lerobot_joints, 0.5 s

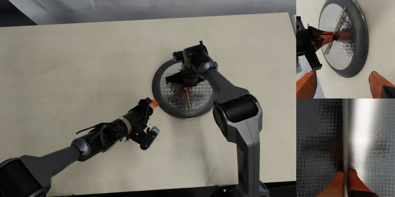R joints 12 130 -94 2 61 12, 413 -179 31, -2 -1 -100, 6 -100 0, 3. L joints -49 99 -46 9 -11 80, 292 -35 121, 53 -59 -61, -40 46 -79, 60. Camera 1 -12 982, 36 -2 -93, -6 -100 0
{"right_j1.pos": 12.3, "right_j2.pos": 129.9, "right_j3.pos": -94.0, "right_j4.pos": 1.9, "right_j5.pos": 61.5, "right_j6.pos": 11.7, "right_grip.pos": 3, "left_j1.pos": -48.5, "left_j2.pos": 99.2, "left_j3.pos": -45.7, "left_j4.pos": 9.2, "left_j5.pos": -10.7, "left_j6.pos": 80.1, "left_grip.pos": 60}

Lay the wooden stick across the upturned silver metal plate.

{"right_j1.pos": 11.9, "right_j2.pos": 131.3, "right_j3.pos": -96.9, "right_j4.pos": 1.6, "right_j5.pos": 62.4, "right_j6.pos": 12.1, "right_grip.pos": 0, "left_j1.pos": -48.5, "left_j2.pos": 99.2, "left_j3.pos": -45.7, "left_j4.pos": 9.2, "left_j5.pos": -10.7, "left_j6.pos": 80.1, "left_grip.pos": 60}
